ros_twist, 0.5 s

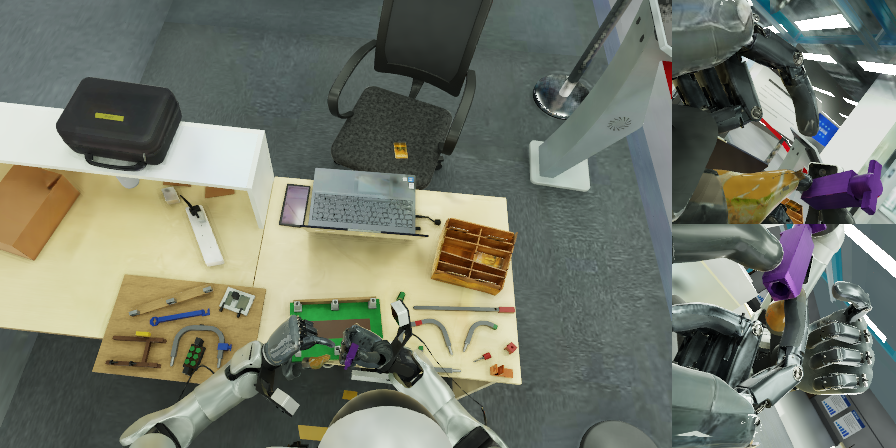R 281 4 329, -47 39 79, 63 78 -1, 15, tips 29 114 123, 18 137 133, 2 107 74, -19 110 78, -39 109 74. L 269 56 349, 1 -98 -20, -62 15 -77, 27, tips 55 -112 115, 58 -146 129, 28 -105 68, 7 -114 72, -12 -119 68. Camera 74 43 1320, 46 1 -89, 5 -100 1

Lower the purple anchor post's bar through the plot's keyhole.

right_twist: {linear: {x: 0.004, y: -0.005, z: -0.018}, angular: {x: -0.15, y: -0.11, z: -0.05}}
right_gripper: {position: 0.000}
right_thumb: {thumb_x: 0.000, thumb_y: 0.000, thumb_z: 0.000}
right_index: {index_x: 0.000, index_y: 0.000, index_z: 0.000}
right_middle: {middle_x: 0.000, middle_y: 0.000, middle_z: 0.000}
right_ring: {ring_x: 0.000, ring_y: 0.000, ring_z: 0.000}
right_little: {little_x: 0.000, little_y: 0.000, little_z: 0.000}
left_twist: {linear: {x: -0.018, y: 0.018, z: -0.054}, angular: {x: 0.15, y: 0.02, z: -0.02}}
left_gripper: {position: 0.040}
left_thumb: {thumb_x: 0.000, thumb_y: 0.007, thumb_z: 0.004}
left_index: {index_x: 0.003, index_y: -0.010, index_z: 0.001}
left_middle: {middle_x: 0.000, middle_y: 0.000, middle_z: 0.000}
left_ring: {ring_x: 0.000, ring_y: 0.000, ring_z: 0.000}
left_little: {little_x: 0.000, little_y: 0.000, little_z: 0.000}
